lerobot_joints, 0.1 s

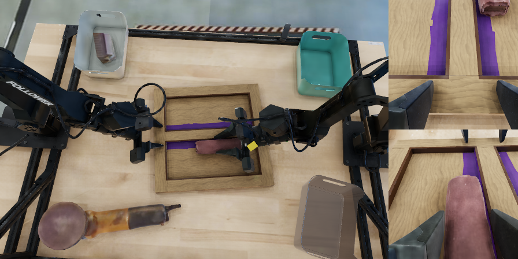R joints 2 110 29 53 -5 -2, -28 -41 39, -11 87 -48, 99 13 0, 38. L joints -6 84 20 20 -9 -10, -8 134 35, 9 -71 -70, -99 -13 0, 55. Camera -276 25 795, 36 1 -93, 6 -100 1
{"right_j1.pos": 2.0, "right_j2.pos": 110.4, "right_j3.pos": 28.7, "right_j4.pos": 53.2, "right_j5.pos": -4.8, "right_j6.pos": -2.4, "right_grip.pos": 48, "left_j1.pos": -5.5, "left_j2.pos": 84.4, "left_j3.pos": 19.8, "left_j4.pos": 20.2, "left_j5.pos": -9.4, "left_j6.pos": -9.9, "left_grip.pos": 69}

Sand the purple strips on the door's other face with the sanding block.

{"right_j1.pos": 2.1, "right_j2.pos": 112.6, "right_j3.pos": 32.6, "right_j4.pos": 52.0, "right_j5.pos": -4.8, "right_j6.pos": -2.1, "right_grip.pos": 0, "left_j1.pos": -5.1, "left_j2.pos": 84.5, "left_j3.pos": 20.4, "left_j4.pos": 18.4, "left_j5.pos": -8.6, "left_j6.pos": -9.7, "left_grip.pos": 70}
